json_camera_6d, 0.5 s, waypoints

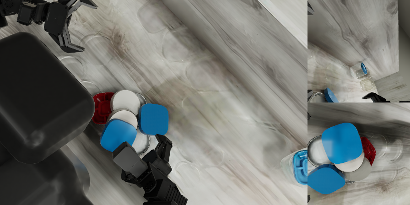R -31 123 1082, -25 -39 89, 72 -69 -10, 107. L -150 -182 1071, 94 34 3, -33 90 27, 107. Camera 1201, 0 -17 -99
{"right": {"position": [-0.031, 0.123, 1.082], "rotation": [-0.648, -0.614, -0.451, 0.718, -0.689, -0.095], "gripper": 0.107}, "left": {"position": [-0.150, -0.182, 1.071], "rotation": [-0.068, 0.266, -0.962, -0.330, 0.904, 0.273], "gripper": 0.107}}

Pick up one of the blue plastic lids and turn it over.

{"right": {"position": [-0.080, 0.101, 1.104], "rotation": [-0.827, -0.392, -0.402, 0.438, -0.899, -0.025], "gripper": 0.107}, "left": {"position": [-0.128, -0.187, 1.057], "rotation": [-0.369, 0.351, -0.861, -0.492, 0.712, 0.501], "gripper": 0.107}}
